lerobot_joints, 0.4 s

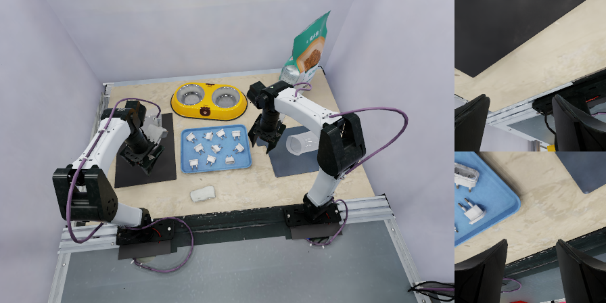R joints 28 97 81 -73 0 62, 243 -145 126, -1 0 -100, -58 -81 1, 54. L joints -7 82 65 -73 0 30, 207 297 125, -1 1 -100, -59 -80 0, 66. Camera -190 12 889, 49 -3 -87, -10 -99 -2
{"right_j1.pos": 27.7, "right_j2.pos": 97.4, "right_j3.pos": 80.5, "right_j4.pos": -73.4, "right_j5.pos": -0.2, "right_j6.pos": 62.5, "right_grip.pos": 63, "left_j1.pos": -7.0, "left_j2.pos": 82.0, "left_j3.pos": 65.4, "left_j4.pos": -73.2, "left_j5.pos": 0.0, "left_j6.pos": 29.6, "left_grip.pos": 78}

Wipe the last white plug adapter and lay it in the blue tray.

{"done": true}
